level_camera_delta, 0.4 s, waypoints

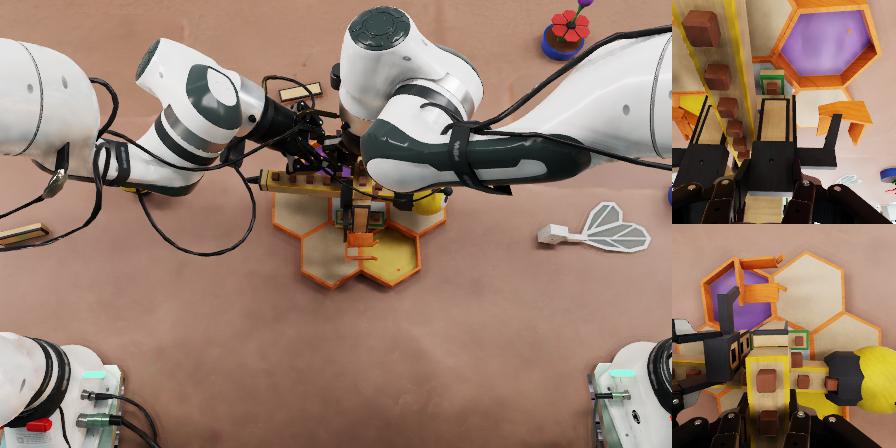R 34 848 427, -1 100 1, 100 1 -4, 32. L -22 870 466, 70 71 -3, 4 0 100, 38. Camera 1042, -1 93 36, 100 2 0

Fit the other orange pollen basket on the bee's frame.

R500500499500500500468 L501504495499500500462
